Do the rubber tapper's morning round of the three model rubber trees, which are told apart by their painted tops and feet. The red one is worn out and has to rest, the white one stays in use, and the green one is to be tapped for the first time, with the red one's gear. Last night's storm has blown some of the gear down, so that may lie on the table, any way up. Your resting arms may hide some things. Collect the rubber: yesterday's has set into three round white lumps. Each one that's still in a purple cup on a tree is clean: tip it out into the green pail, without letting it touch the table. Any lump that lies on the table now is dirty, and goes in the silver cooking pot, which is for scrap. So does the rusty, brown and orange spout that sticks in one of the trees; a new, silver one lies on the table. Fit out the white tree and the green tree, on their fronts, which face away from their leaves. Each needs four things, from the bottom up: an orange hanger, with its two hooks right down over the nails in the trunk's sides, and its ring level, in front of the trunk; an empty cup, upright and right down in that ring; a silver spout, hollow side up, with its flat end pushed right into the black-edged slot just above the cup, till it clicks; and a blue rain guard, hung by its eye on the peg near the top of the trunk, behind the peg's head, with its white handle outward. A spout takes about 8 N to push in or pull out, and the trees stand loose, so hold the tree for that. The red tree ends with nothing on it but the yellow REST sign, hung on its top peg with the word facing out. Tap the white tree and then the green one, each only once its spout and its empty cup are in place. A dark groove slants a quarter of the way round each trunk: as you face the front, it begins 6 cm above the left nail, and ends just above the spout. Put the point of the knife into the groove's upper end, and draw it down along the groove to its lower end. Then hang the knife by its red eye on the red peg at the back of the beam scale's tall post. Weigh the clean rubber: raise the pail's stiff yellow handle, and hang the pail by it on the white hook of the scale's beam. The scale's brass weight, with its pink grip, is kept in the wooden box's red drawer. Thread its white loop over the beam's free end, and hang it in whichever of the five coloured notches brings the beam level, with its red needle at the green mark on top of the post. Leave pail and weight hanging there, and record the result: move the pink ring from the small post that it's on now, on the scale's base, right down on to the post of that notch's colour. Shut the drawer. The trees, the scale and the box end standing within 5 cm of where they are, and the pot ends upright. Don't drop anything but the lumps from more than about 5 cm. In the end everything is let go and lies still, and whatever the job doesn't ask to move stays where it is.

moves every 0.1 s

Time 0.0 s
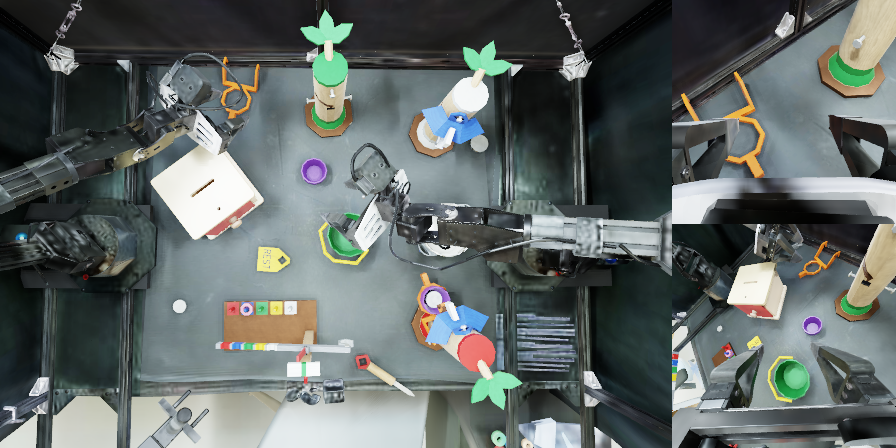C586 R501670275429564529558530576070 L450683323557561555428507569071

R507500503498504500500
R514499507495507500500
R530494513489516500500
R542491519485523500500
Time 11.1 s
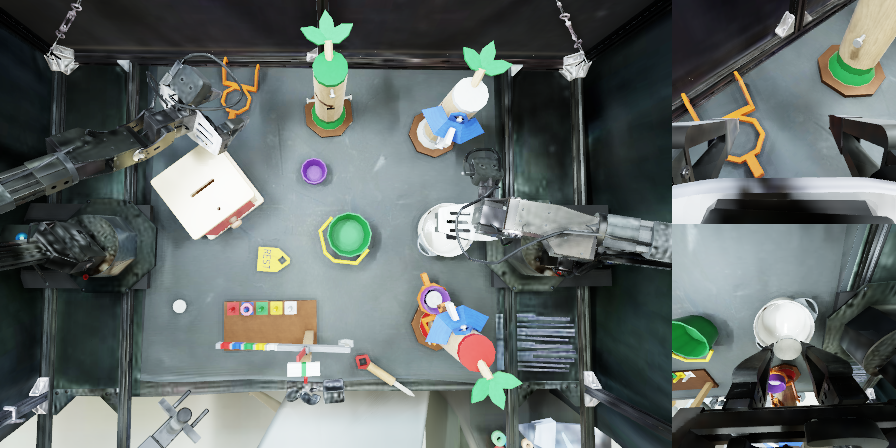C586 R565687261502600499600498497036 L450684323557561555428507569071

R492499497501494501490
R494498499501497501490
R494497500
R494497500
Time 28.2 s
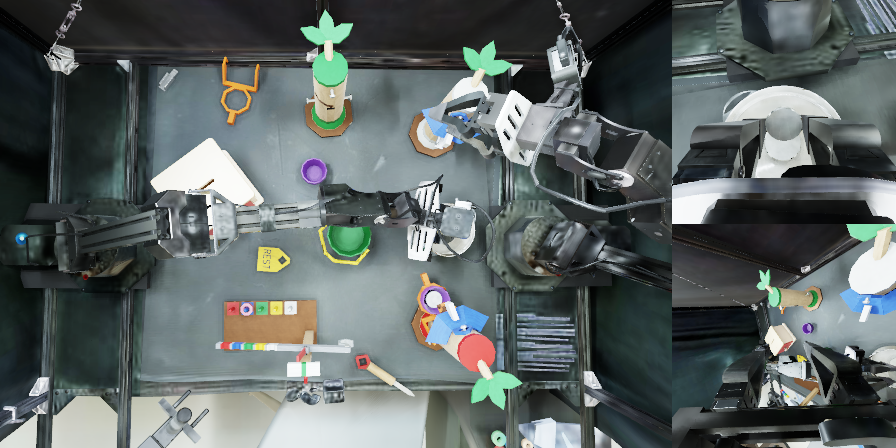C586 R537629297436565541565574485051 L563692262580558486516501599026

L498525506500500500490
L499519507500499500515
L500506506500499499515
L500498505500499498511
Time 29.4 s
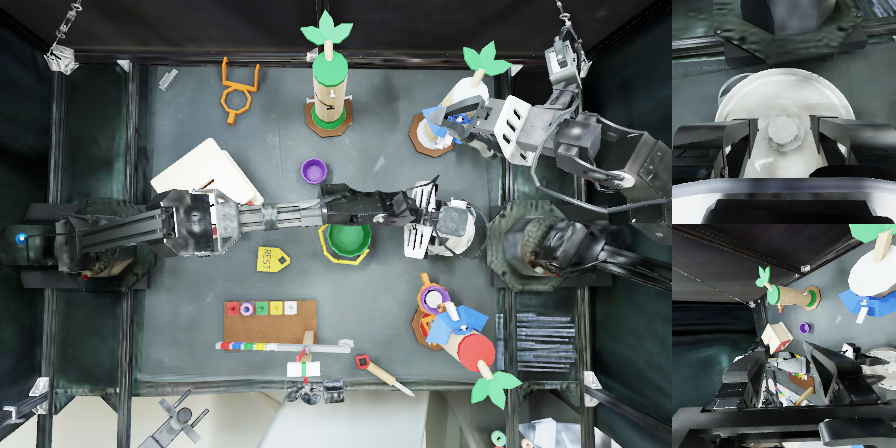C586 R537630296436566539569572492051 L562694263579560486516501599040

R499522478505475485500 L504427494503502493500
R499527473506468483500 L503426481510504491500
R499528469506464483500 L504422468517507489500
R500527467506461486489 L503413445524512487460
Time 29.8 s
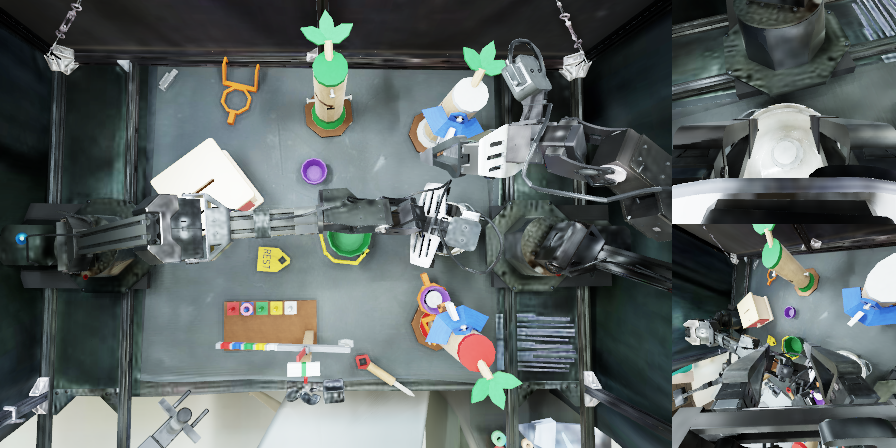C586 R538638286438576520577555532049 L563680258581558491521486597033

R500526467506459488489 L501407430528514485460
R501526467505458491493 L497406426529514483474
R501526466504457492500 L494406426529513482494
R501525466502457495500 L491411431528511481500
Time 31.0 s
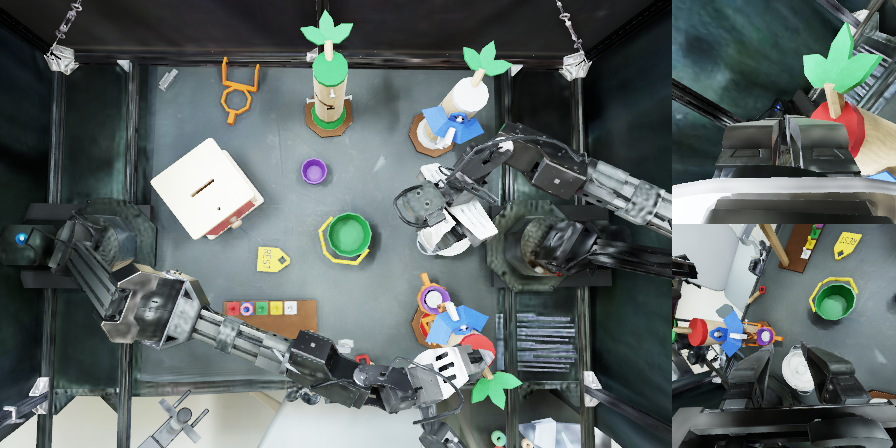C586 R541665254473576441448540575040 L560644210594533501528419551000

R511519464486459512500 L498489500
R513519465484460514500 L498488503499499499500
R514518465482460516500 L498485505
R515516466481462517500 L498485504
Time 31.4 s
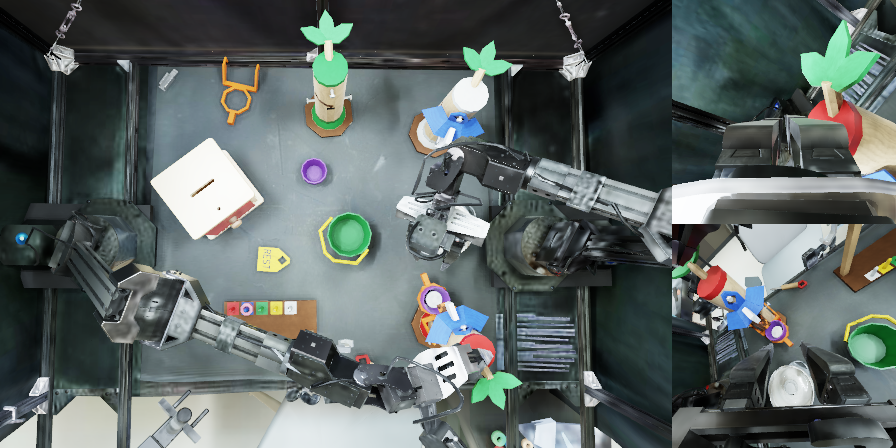C586 R544673243496561421411534531040 L560645210594534501529419551000

R516516467480463517500 L499484504
R516515468479466517500 L499482504499499497500
R516513470479468517500 L499483504499499497500
R514509475481475515500 L499484503499499497500
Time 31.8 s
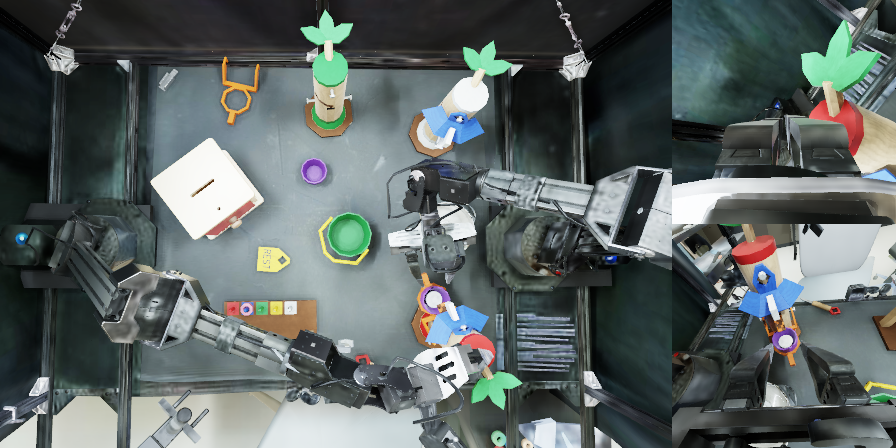C586 R549679233520544413402513484040 L560645210594534502528419551000

R511505479484480512500 L499484503498499498500
R505503486488487508500 L499485502
R502500491492492505500 L499488503
R500498496495496503500 L499487503
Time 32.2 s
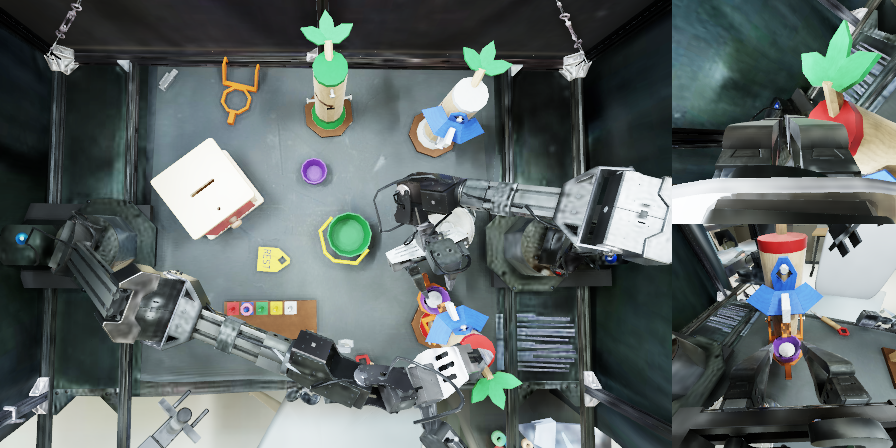C586 R551682229530536412405500468040 L560645210594534502528419551000

R499496498497499501500 L499487503
R499495498 L499488503
R499495498 L498487503
R499495498 L498486503
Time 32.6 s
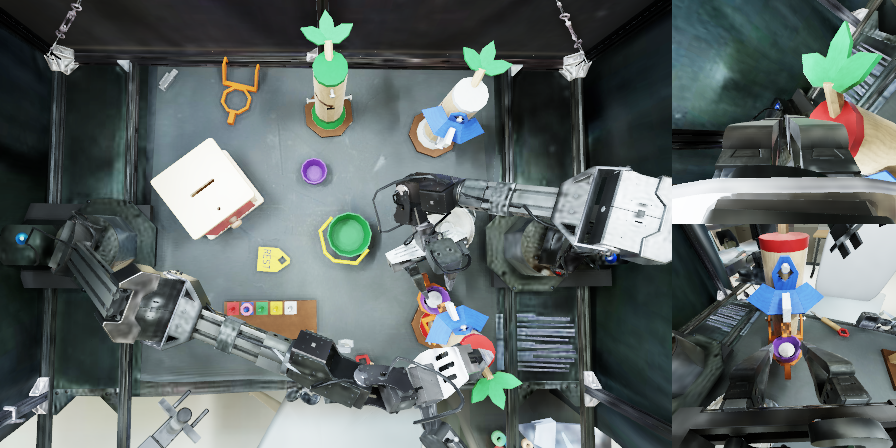C586 R551682229530536412405500467040 L561645210594534502528419551000

R499494498 L498487503
R499495498 L498487503
R499497499 L499488504
R500498499 L498488503
R500497499 L498487503
R499498500 L498488503
R500498499 L498486503
R499498499 L498487503
R499498499 L499488504
R499497499 L498488503
R499498499 L498488503
R500498500 L498487503
R499498500 L499488504
R499498500 L498487503
R500498500 L498486503
R500498500 L499486504
R499498500 L498487503
R500498500 L499487504
R500498500 L498487503
R500498500 L498487503
R504499492 L498488505
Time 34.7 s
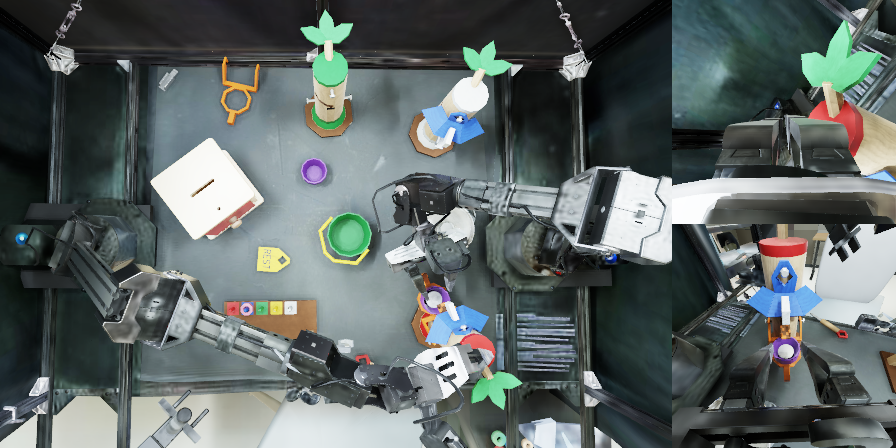C586 R551681228530535411405499467040 L561645210594534502528419551000

R508501484 L497491507
R511502476 L498496508499499497500
R512504473 L498497508499499497500
R511504478 L498493506499499497500
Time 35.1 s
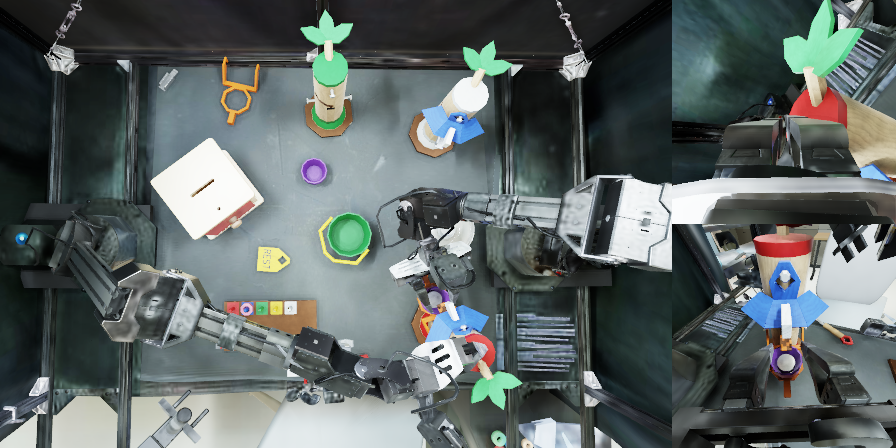C586 R554683221531535411406499467040 L561652211594535502529419551000

R509503483 L497491505499499497500
R505501491 L497497504499499499500
R504500495 L497508504500499502500
R502499498 L496519502500499504500
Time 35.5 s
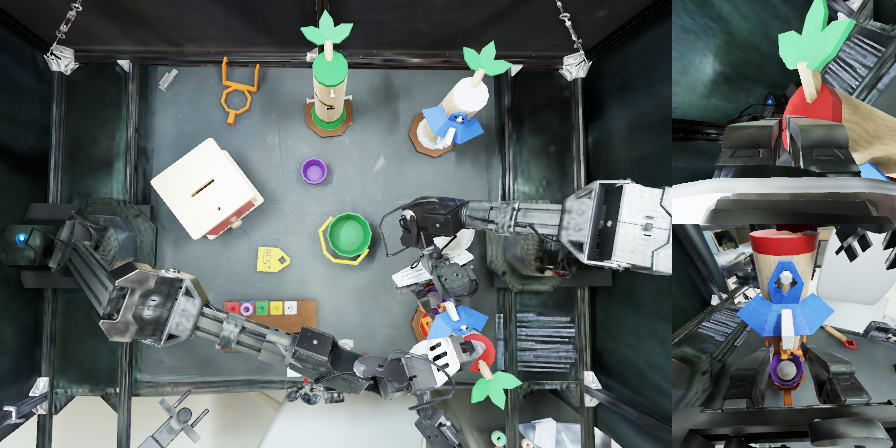C586 R555684218530535411406499467040 L561653211594533502528418551000

R502498499 L495529501501499507500
R502499499 L495547500502498510500
R500499500 L494562501502498513500
R501500500 L494570502502497514500
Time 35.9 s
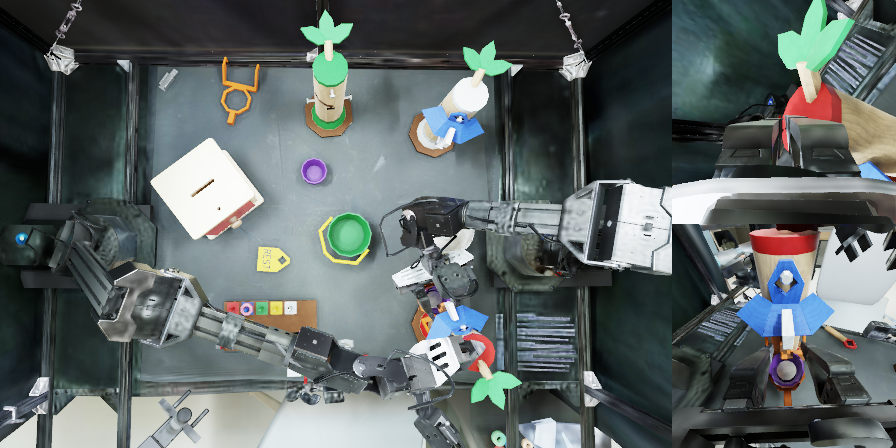C586 R555684218530535411406499467040 L561653211594533502528418550000

R501500500 L493580503502497516500
L493579503502497516500
L493579503502497516500
L493579503502497516500
L493579503502497515500
L493577502502497515500
L492579502502497516500
L493579502501497516500
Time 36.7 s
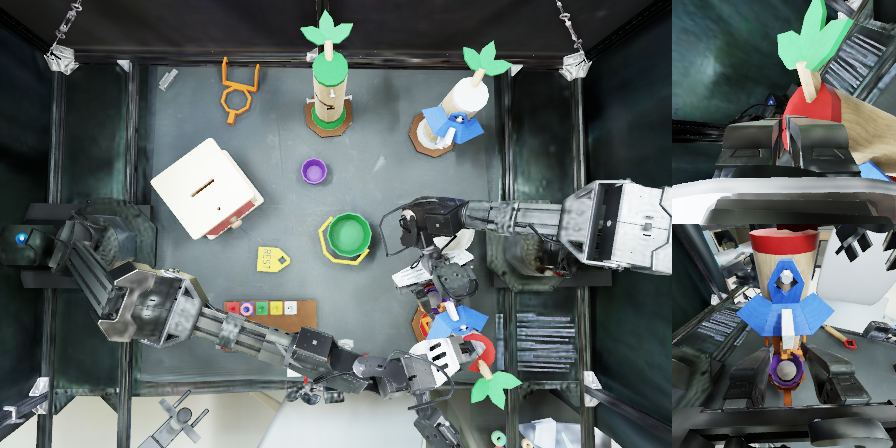C586 R555684218530535411406499467040 L561653211594533502528418550000

L493579503502497516500
L493579502502497516500
R500499500500500499460 L493579502502497516500
R500500500500500500460 L493578503501497516500
R500500500500500500474 L493579504501497516500
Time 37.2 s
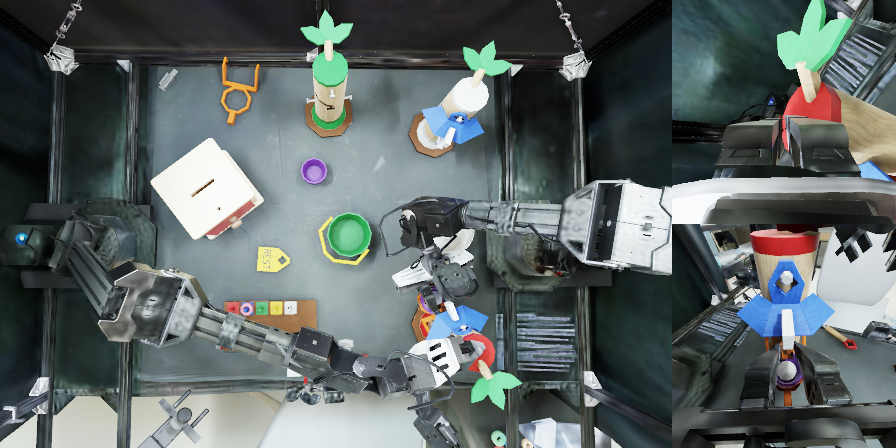C586 R555684218531535411406499467017 L561653211594533502528418549000

R499500500500500500483 L493579503501497516500
R499500500500500500483 L493579502501497516500
R500500500500500500483 L493579503501497516500
R498500504 L493579503501497516500
R496501508 L493578503501497516500
R495501511 L493579503501497516500
R493500514 L493579503501496516500
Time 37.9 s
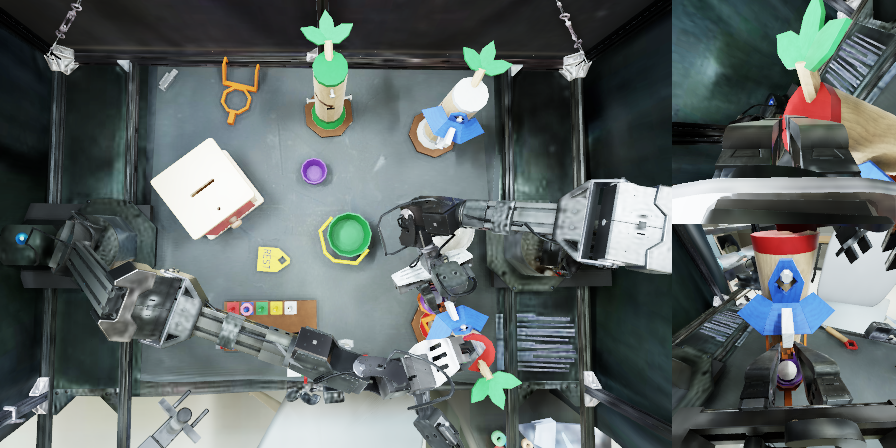C586 R554684219532533411406499466017 L561653211594533502528417549000

R492500517 L492578501501497515500
R492500518 L493579503501497516500
R492500517 L493579504501496516500
R491500518 L493579503501497516500
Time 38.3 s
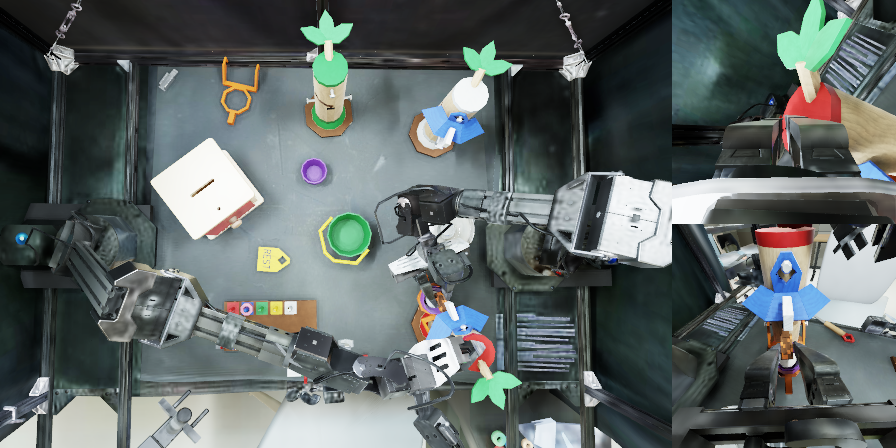C586 R553684224531534411406500467017 L561653211594533502528417549000

R492499517 L493578502501497516500
R493499515 L493580502501497516500
R494499511 L493578503501496516500
R496499506 L493578503501496516500
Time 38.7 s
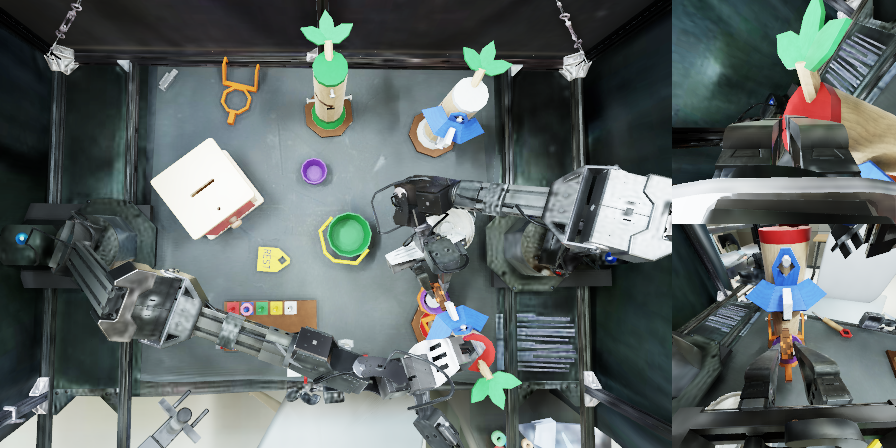C586 R552684228531534411406500467017 L561653211594533502528417549000

R496499504 L493578503501496516500
R496499503 L493578502501497515500
R496499503 L493578503501497515500
R496499503 L493579502501497516500
R496499503 L493579502501497516500
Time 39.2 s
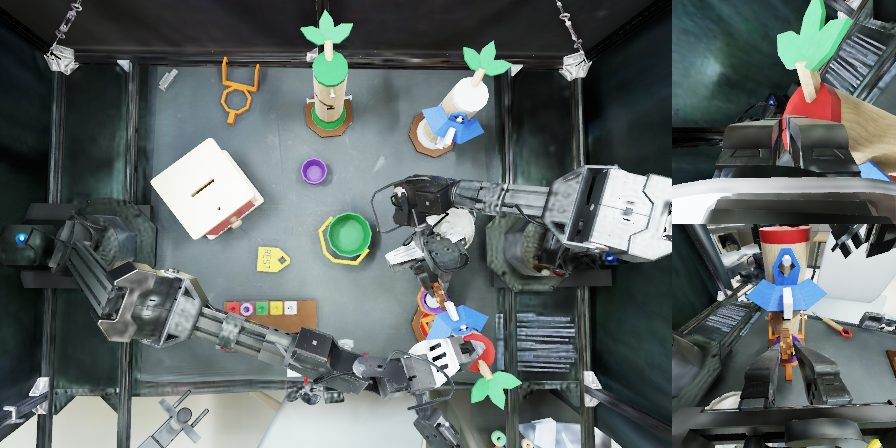C586 R552684228531534411406500467017 L561653211594533502528417549000

R496499503 L493578502501497516500
R496499503 L493578502501497516500
R496499503 L493579502501497516500
R497500502 L493579503501497516500
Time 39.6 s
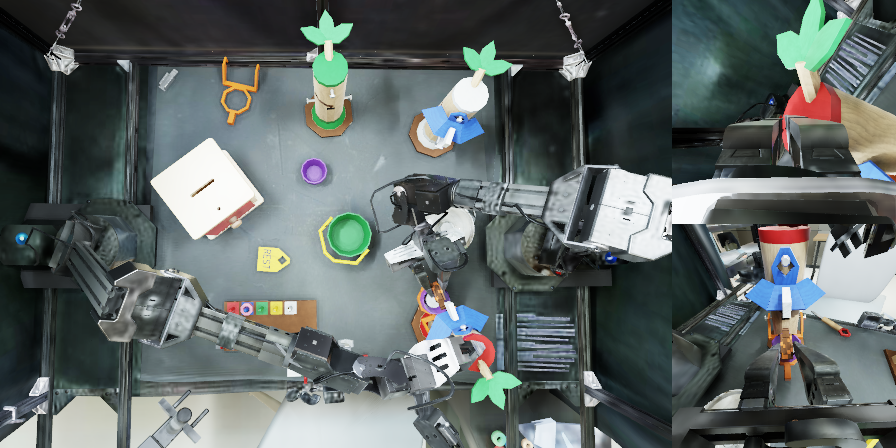C586 R551684228531534411406499467017 L561653211594533502528417549000

R498500501 L493579502500497516500
L493578502501497516500
L493578502501497516500
R502498503504500502490 L494563504501497513500
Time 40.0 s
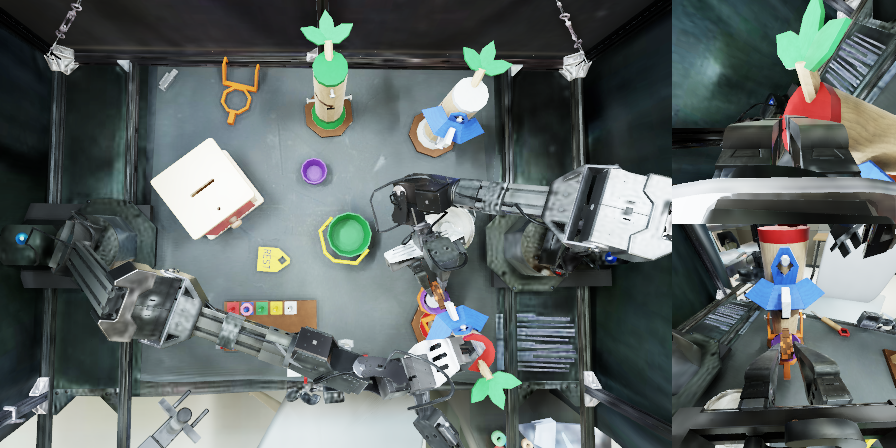C586 R551684229531535411406499467017 L561653211594533502528417549000

R504497507507500502490 L496548505501498510500
R507493517516498507490 L497529502501499506500
R510492524524498511490 L498513503500499503500
R512494532532496515490 L498500502499499501500
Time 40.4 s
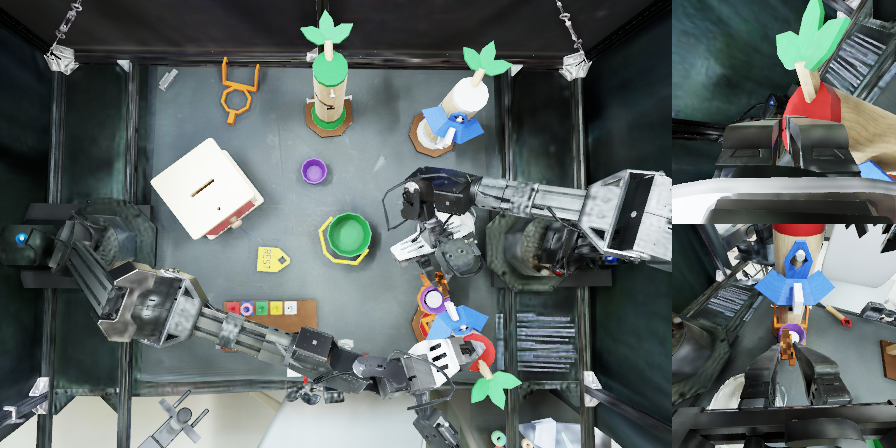C586 R553682235529556422407496463017 L561653211594533502528417548000

R515497536537495516490 L499490501499499500500
R516502540540496516490 L499483502
R516505542541496517490 L499478500
R514508540539495516490 L499471499
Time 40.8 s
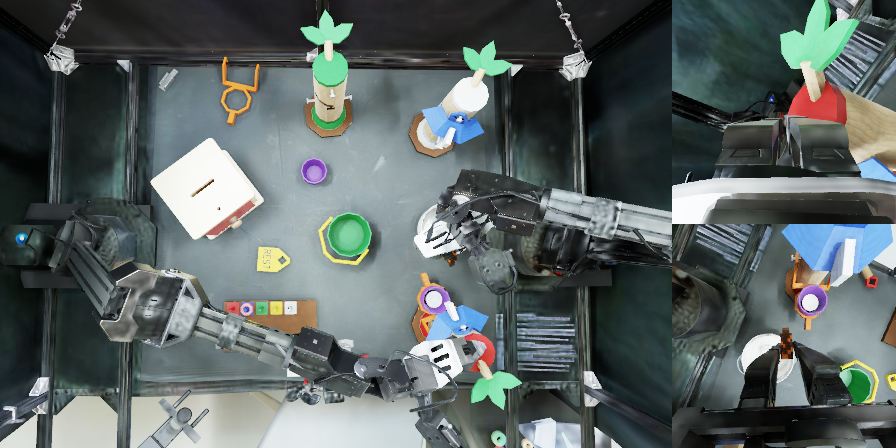C586 R557682250516590459410496457017 L560651212594535503530418548000

R513508539537495514490 L499467500
R510508531530495512490 L499471499
R507509525524495510490 L499476498
R505508516516496507490 L500484499
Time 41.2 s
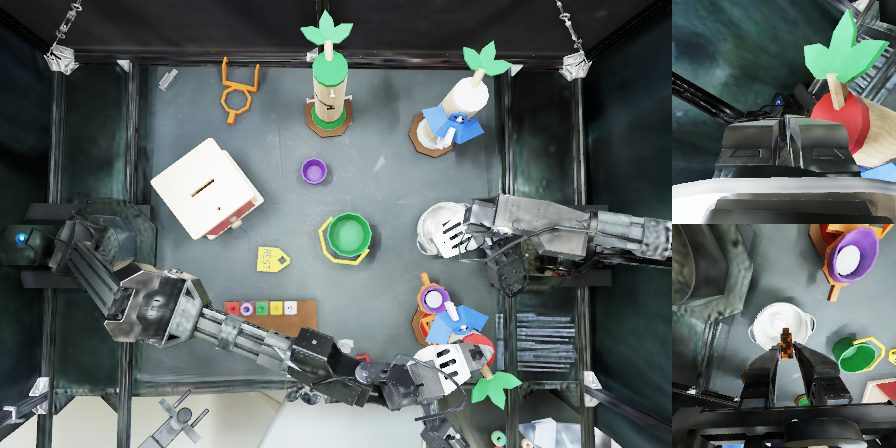C586 R560684261502600493412498452017 L561645212594535503529418549000

R504508509511496504490 L499489499499501499500
R503505504506498502490 L499490498
R502504501503499500490 L499491499
R502503500 L499490500
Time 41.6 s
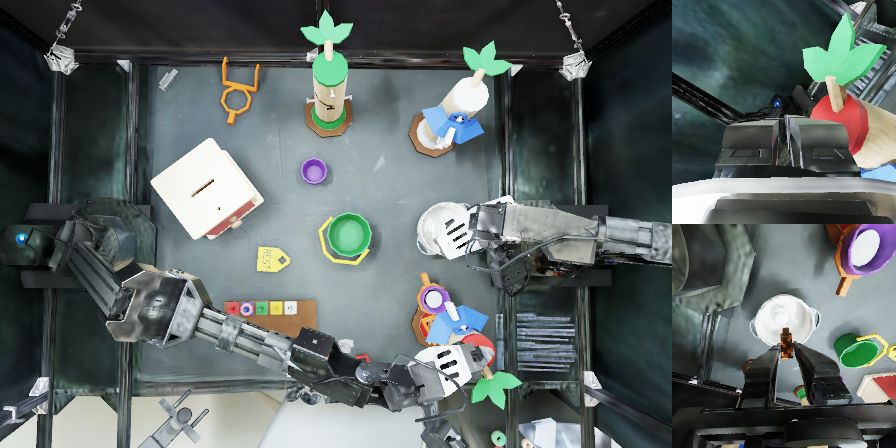C586 R561684262499600500413499450017 L561645211593536502530418549000

R501503500 L499490502
R501503499 L500490501
R502503499 L499489501
R501503499 L499490501
R501503499 L499490501
R501503499 L499491500
R501503500 L499490502
R501504499 L499490501
R501503500 L499490500
R502503499 L499490502
R502503500 L499491502
R501503500 L499490501
R501502500 L499490502
R501503499 L499490502
R501502500 L499490502
R501502500 L499490501
R501503500 L499490501
R501503500 L499490502
R501502500 L499490501
R501502500 L499490501
R501502500 L499489501
R501502500 L499490502
R502511499 L494484511497497500500
R503519498 L490481521494495502500
R503527498500499499490 L478482538488490507500
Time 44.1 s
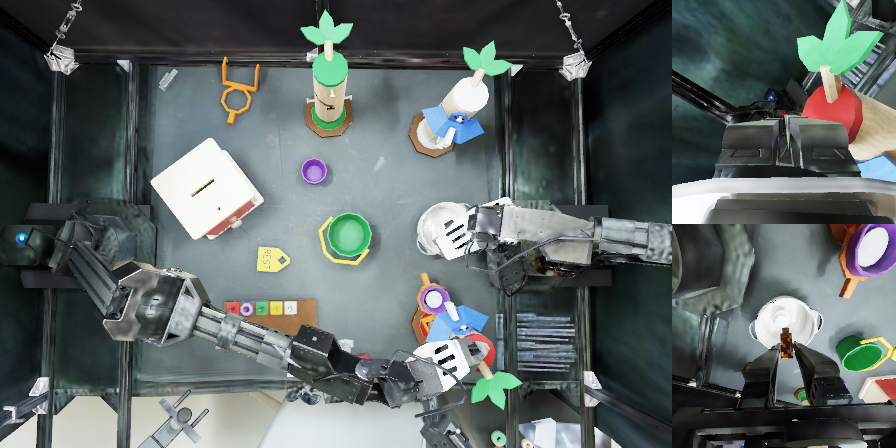C586 R561688262499600500413499450017 L559647214592540503533421553000

R503532498 L468479550483486510500
R503524498500499499514 L456488562479481515536
R502515499500499499514 L450497568476479517536
R502508499500499499511 L445506569476477517526
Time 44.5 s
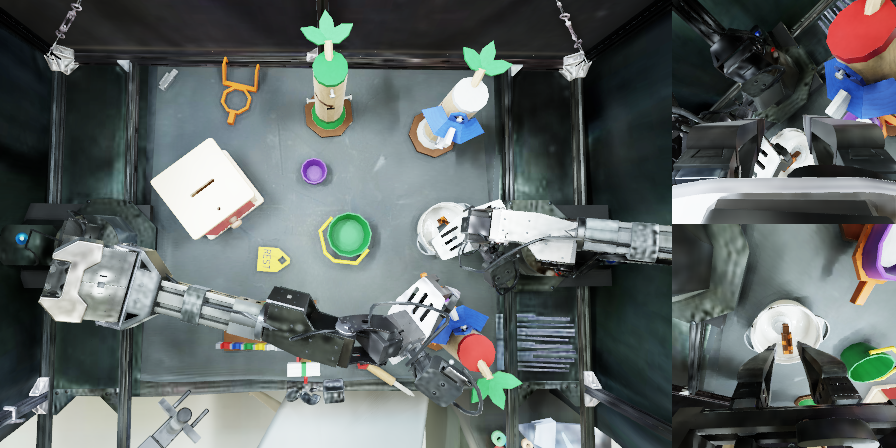C586 R561694262499600500414499450028 L545649234580559510531444577032

R502505499 L444512568477476517507
R502504499 L443516564478475516500
R502503499 L442519561479474515500
R500495500500500500500 L441521560480473513500
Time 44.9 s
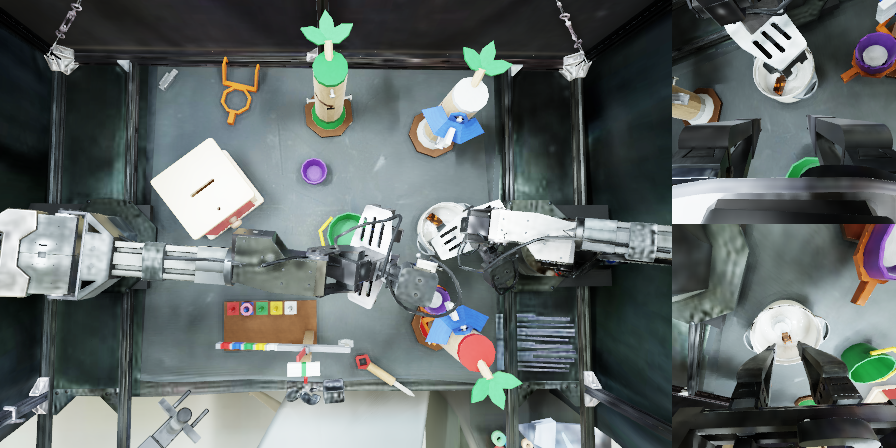C586 R561695262500600500414500450029 L525658257562577514512473595036

R496485501 L441521558481473512500
R496473501 L440523559482472512500
R496464500501499502500 L439524557483471512500
R496469500498500500500 L438524556485470511500
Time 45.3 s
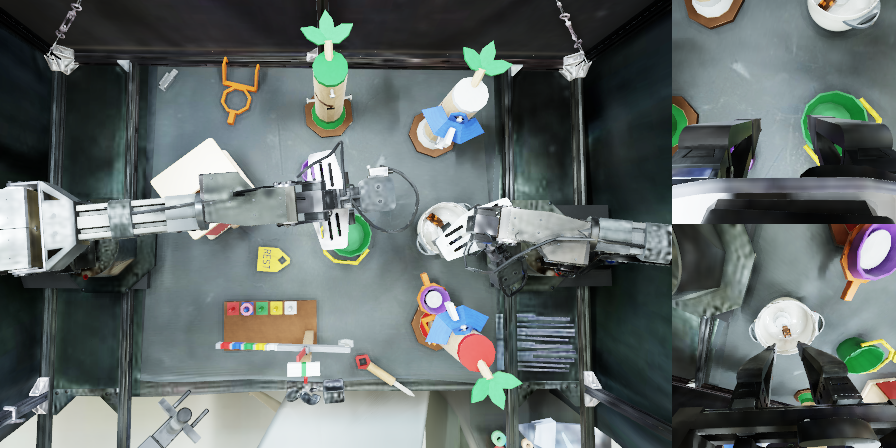C586 R561686262500600500414500449029 L505668277543589515479494598036

R496477500496502498500 L438526554486470511500
R489489492487504494500 L437526552487470510500
R483498484479506491500 L437526552488469509500
R476508475471507488506 L436526551489468509500
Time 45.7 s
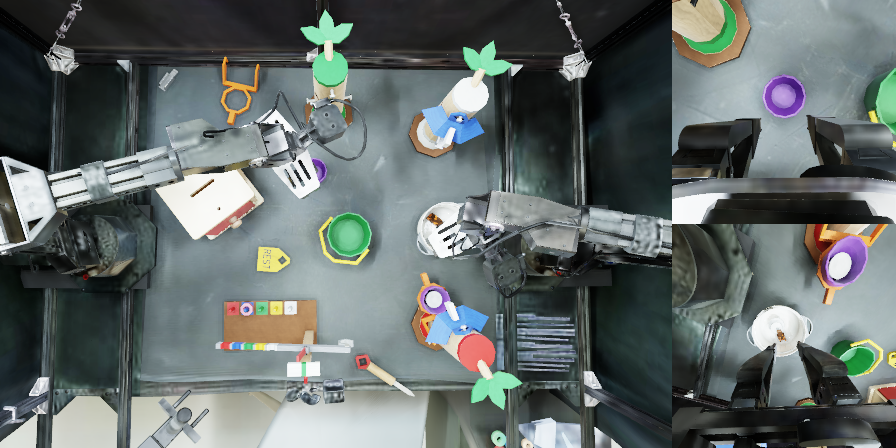C586 R558683257508598482411499454030 L483679296526596514444504583036

R471513469466508486506 L435527549490468509500
R470515468466508486500 L433530547491467509500
R471514469467507487500 L432533545491467510500
R478512475473506490500 L435532541493469509500
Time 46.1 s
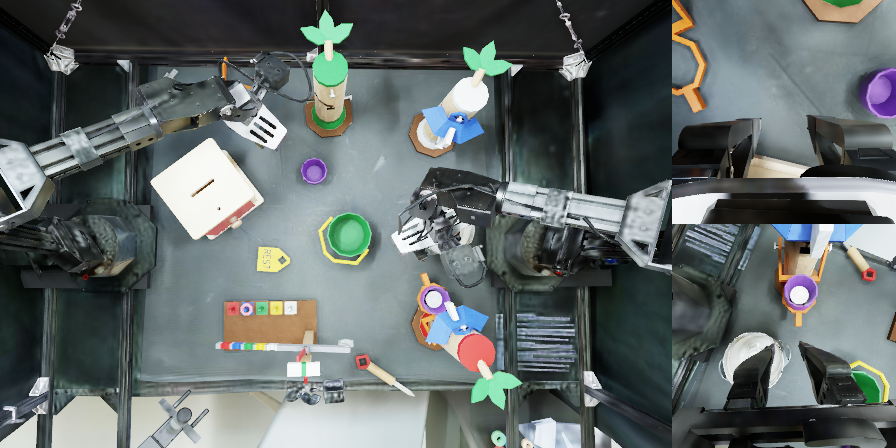C586 R549689246522580444408499462034 L460689313511599510415504553036

R484510480477505491500 L439531537494470508500
R490506487484504494500 L450528529495475507500
R494503492489503496500 L458525523495479506500
R497501496494501498500 L472519514497486505500
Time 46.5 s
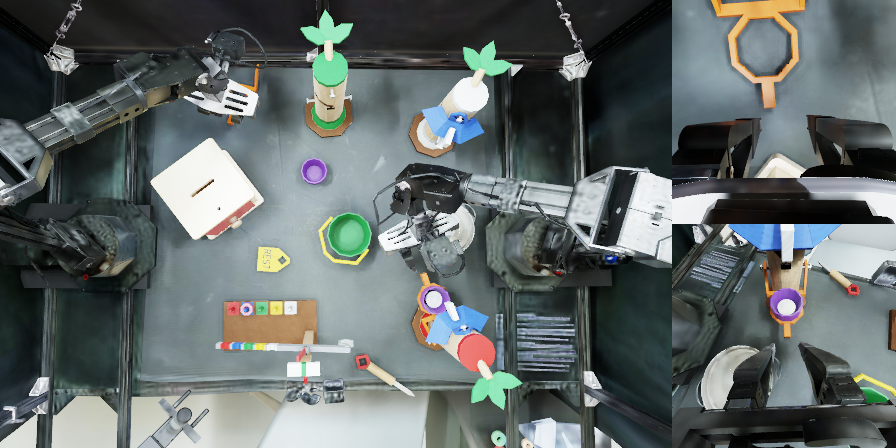C586 R547692242526566430406500466034 L444698324502600507403500524036

R498499498 L482513508498491503500
R497498500 L491507502499496502500
R498498500 L494505499
R498498500 L495504498
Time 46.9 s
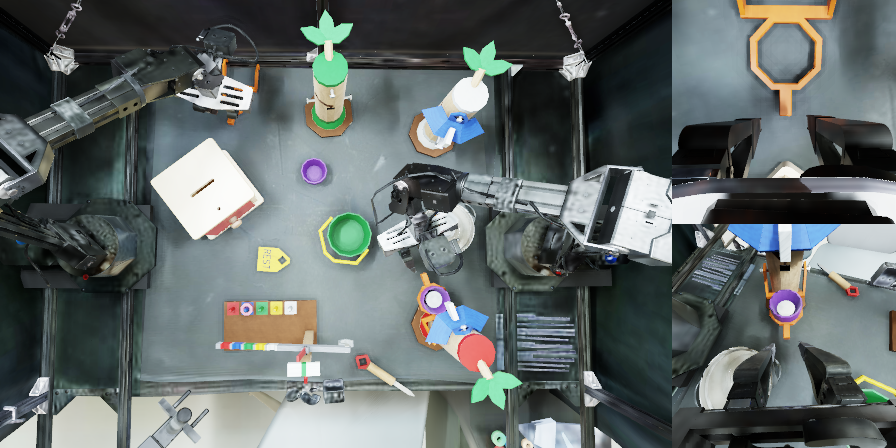C586 R547692241527565429406501466034 L442700325500600507402499519036

R498498500 L496503498
R498498500 L496503498
R498498500 L496503498
R498498501 L498502499
R498498501 L498502500
R498498500 L498501500
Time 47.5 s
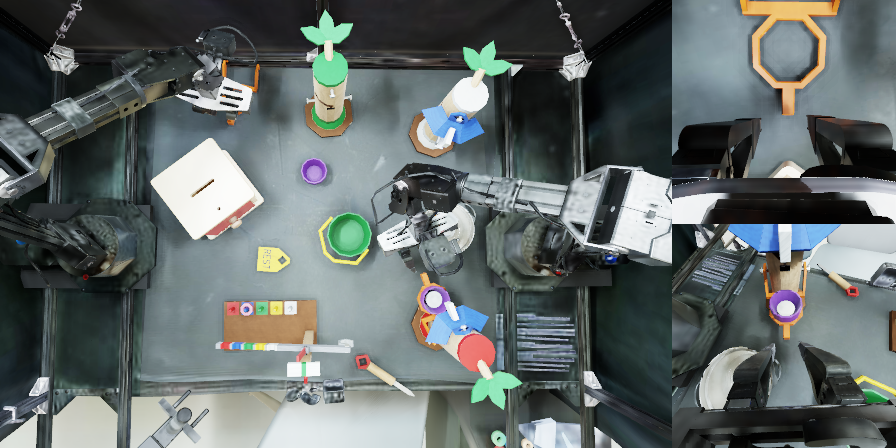C586 R547692241527565429406501466034 L441700325499600506402498519036

R498498500
R498498500
R498498500
R498498501
R498498500
R499499500
hold
R498499501
R498499500
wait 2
R503505493
R507510486500500500500
R510515480
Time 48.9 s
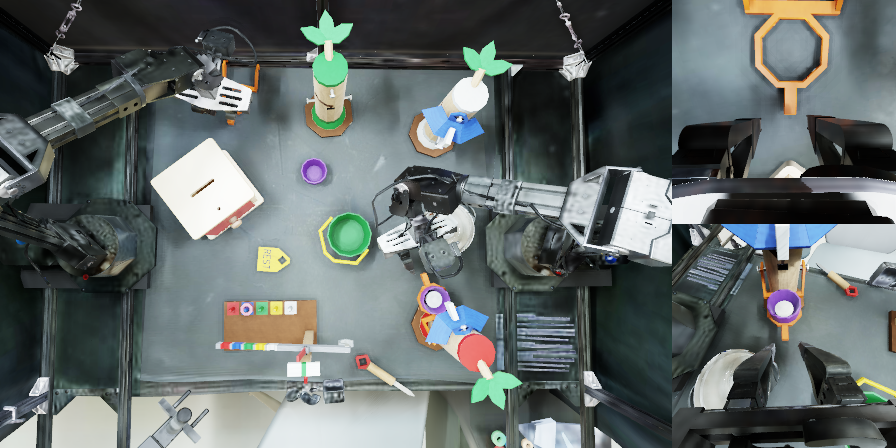C586 R547694239525565428406500466034 L441700325499600506402498519036

R511517477
R509515482
R507513487
R505508492
